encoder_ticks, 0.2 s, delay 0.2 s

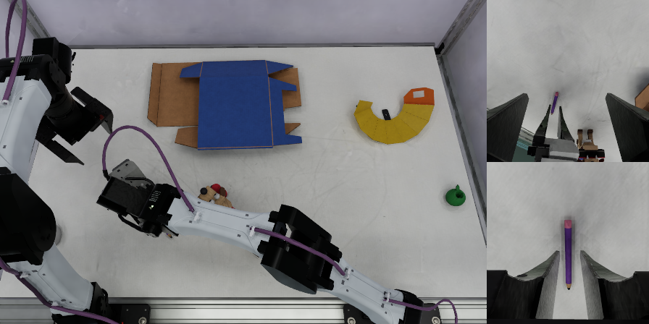R joints 69 143 124 -43 14 24, 228 216 31, 39 34 -85, 66 -75 0, 24. L joints 6 108 99 -74 -7 -48, 356 340 149, 10 14 -99, 81 -58 0, 87. Camera -25 -3 869, 42 1 -91, 0 -100 -1
2831,3677,3460,1564,2211,2321,24,2117,3274,3169,1206,1966,1504,87

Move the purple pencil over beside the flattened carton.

2829,3681,3449,1570,2217,2322,24,2117,3274,3169,1206,1966,1504,87
